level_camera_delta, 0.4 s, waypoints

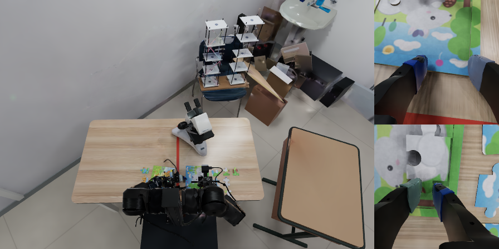R 114 1296 356, -1 94 35, 100 1 3, 12. L 3 1313 346, 87 47 11, 12 0 -99, 40. Camera 1329, 0 86 51, 100 -1 0

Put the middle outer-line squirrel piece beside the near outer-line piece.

R510498498501500499492 L481521491499502511499
